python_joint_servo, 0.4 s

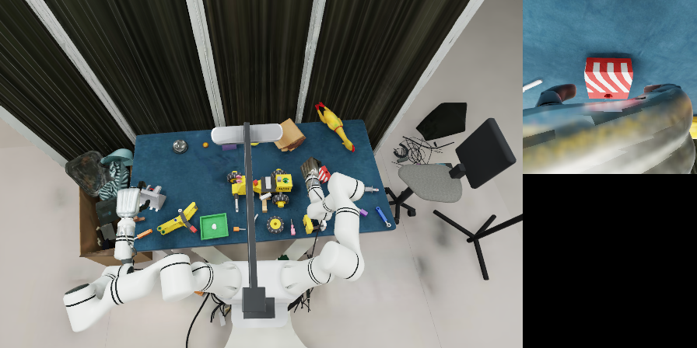R joints 70 -89 -14 -88 -13 72 -71, 488 -288 70, 17 -45 -88, 93 36 0, 83, tips -9 70 141, -18 143 151, -18 82 83, -33 77 73, -53 77 67. L joints 13 -64 -32 -97 102 66 1, 354 432 240, 58 -34 -74, 81 12 58, 49, tips -3 85 144, 13 129 162, 19 77 104, 39 77 99, 54 76 80. Camera -154 7 1356, 45 -3 -89, -6 -100 0
right.servo_j([1.230, -1.550, -0.250, -1.534, -0.232, 1.260, -1.237])
right.gripper.move(0.083)
right.move_thumb(-0.009, 0.070, 0.141)
right.move_index(-0.018, 0.143, 0.151)
right.move_middle(-0.018, 0.082, 0.083)
right.move_ring(-0.033, 0.077, 0.073)
right.move_little(-0.053, 0.077, 0.067)
left.servo_j([0.234, -1.121, -0.560, -1.694, 1.774, 1.149, 0.021])
left.gripper.move(0.049)
left.move_thumb(-0.003, 0.085, 0.144)
left.move_index(0.013, 0.129, 0.162)
left.move_middle(0.019, 0.077, 0.104)
left.move_ring(0.039, 0.077, 0.099)
left.move_little(0.054, 0.076, 0.080)

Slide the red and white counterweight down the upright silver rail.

right.servo_j([1.207, -1.581, -0.255, -1.483, -0.241, 1.249, -1.227])
right.gripper.move(0.090)
right.move_thumb(-0.009, 0.071, 0.141)
